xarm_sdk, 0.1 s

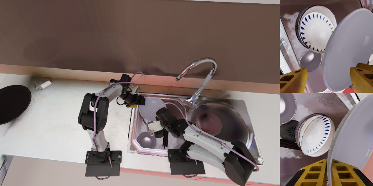R 197 -91 283, 56 25 -79, 71 35 62, 4. L 288 24 296, -9 -62 -78, -16 -76 63, 61. Camera -169 27 1145, 54 -1 -84, -2 -100 -1
right.set_servo_cartesian([196.7, -90.6, 283.2, 141.9, 1.1, 115.3])
right.set_gripper_position(40)
left.set_servo_cartesian([287.8, 23.7, 296.1, 141.3, -2.0, -10.5])
left.set_gripper_position(550)

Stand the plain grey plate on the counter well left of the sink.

right.set_servo_cartesian([198.0, -89.5, 286.1, 141.3, 0.9, 115.2])
right.set_gripper_position(0)
left.set_servo_cartesian([282.1, 21.4, 290.2, 140.4, 0.4, -10.4])
left.set_gripper_position(541)
